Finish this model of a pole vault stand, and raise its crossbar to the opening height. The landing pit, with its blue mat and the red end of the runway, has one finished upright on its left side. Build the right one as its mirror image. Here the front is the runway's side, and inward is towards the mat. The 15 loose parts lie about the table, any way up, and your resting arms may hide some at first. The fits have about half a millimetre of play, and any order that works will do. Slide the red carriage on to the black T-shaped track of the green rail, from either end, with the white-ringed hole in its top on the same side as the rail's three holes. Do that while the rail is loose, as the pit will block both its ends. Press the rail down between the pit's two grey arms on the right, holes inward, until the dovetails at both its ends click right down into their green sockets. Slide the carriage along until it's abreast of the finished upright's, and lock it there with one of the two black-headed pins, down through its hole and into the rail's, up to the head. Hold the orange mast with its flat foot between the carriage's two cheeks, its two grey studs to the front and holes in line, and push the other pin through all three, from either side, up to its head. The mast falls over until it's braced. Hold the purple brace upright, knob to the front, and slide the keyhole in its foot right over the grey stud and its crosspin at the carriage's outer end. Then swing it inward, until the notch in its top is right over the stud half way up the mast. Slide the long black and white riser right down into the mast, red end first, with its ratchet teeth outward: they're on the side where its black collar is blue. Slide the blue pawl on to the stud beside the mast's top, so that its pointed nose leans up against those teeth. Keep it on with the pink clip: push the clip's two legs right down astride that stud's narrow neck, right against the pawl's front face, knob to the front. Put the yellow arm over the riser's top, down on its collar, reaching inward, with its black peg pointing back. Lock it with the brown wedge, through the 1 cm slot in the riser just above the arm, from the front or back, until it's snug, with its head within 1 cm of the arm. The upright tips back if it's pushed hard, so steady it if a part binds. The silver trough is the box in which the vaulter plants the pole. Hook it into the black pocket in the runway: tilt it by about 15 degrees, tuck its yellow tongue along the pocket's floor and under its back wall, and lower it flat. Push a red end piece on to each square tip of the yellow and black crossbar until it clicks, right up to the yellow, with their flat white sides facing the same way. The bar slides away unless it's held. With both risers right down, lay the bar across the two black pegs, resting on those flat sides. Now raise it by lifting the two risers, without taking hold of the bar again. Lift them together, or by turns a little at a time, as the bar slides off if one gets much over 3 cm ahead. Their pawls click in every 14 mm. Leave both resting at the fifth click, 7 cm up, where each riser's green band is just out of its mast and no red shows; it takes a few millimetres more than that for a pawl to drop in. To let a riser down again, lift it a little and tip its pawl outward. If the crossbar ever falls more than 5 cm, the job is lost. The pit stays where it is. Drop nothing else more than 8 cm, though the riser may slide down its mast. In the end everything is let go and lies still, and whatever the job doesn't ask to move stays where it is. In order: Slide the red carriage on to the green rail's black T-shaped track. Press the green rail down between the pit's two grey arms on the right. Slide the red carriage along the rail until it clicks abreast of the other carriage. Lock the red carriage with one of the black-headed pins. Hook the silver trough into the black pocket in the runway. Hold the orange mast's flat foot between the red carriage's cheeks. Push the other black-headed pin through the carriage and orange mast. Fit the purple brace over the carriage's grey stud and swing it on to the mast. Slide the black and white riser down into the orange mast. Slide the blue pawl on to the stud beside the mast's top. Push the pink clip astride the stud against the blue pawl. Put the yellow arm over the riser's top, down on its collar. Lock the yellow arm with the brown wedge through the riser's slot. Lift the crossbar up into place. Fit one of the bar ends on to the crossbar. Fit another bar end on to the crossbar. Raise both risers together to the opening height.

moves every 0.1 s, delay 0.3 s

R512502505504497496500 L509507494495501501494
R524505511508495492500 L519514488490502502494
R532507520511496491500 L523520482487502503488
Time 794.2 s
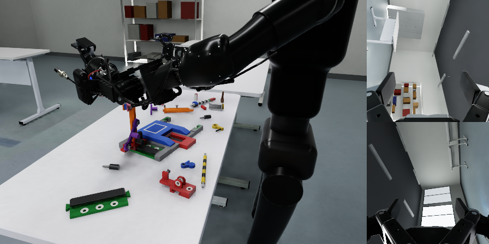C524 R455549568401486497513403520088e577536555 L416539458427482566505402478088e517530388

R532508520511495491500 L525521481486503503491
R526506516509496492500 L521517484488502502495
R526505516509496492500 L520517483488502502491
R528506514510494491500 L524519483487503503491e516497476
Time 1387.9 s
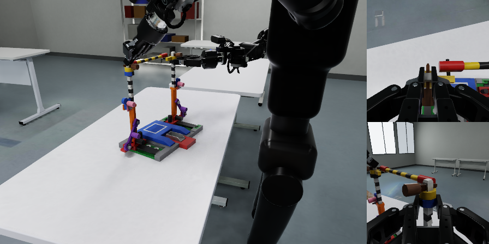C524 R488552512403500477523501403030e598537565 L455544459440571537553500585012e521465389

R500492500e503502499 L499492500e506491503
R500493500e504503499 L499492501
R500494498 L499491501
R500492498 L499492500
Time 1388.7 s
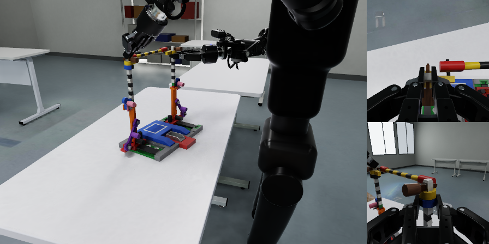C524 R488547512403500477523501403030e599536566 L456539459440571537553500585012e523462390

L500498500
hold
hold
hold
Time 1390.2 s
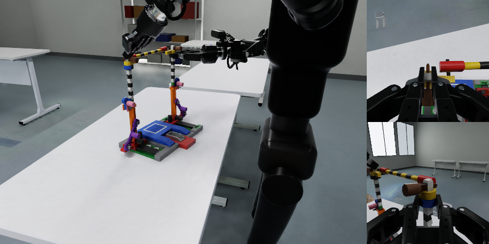C524 R488547513403499477523501403030e599536566 L455540459439570538553500585012e523462389

hold
hold
R500501500 L500501500
L500502500
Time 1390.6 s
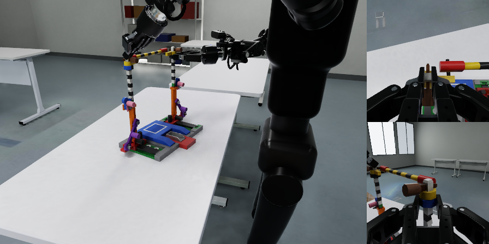C524 R488549513403500477523501403030e599537566 L455540459440570537553500585012e523463390

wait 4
R500501499
R500502499 L500501500
hold
hold
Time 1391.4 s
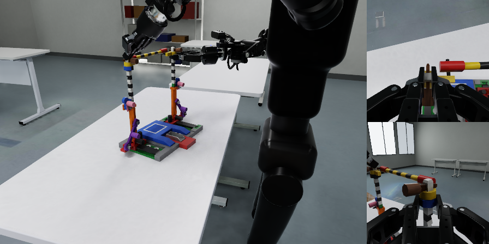C524 R488549512403500477523501403030e599537566 L455540459440570537553500585012e523463390

hold
hold
R500501501
R500502501
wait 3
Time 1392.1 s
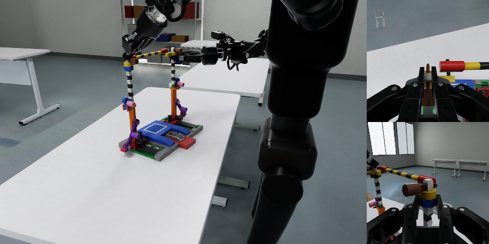C524 R488549512403500477523501403030e599537565 L455540459439570537553500585012e522463390

hold
R500501500500500500516 L501501500500500500515
R500501500500500500516 L501501500500500500515
R500500500500500500511 L500500500500500500511
hold
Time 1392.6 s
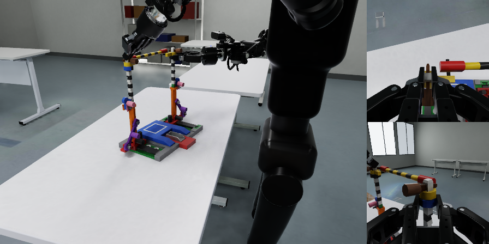C524 R488549513403500477523501403033e599537565 L455541459440570538553500585015e522463390

hold
hold
hold
hold
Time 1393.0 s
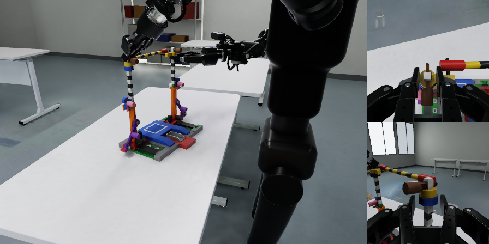C524 R488550512403500477523501403044e600537566 L455541459440570538553500585026e523463389

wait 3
R503499501 L502497499
R507499501 L504494497
R509501503 L506493496
R509502504 L506494496
R515502505 L509491494
R520502506 L513487491
R521504506 L513485491
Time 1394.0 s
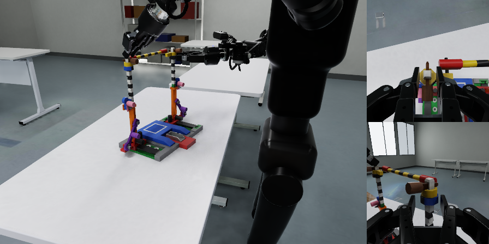C524 R491549513403499477523501403044e602536567 L457538458439570538553500585026e525461387

R518504506 L510487493e514490493
R514503505 L508490494e512490497
R508503504 L505494498
R507503503 L505496498
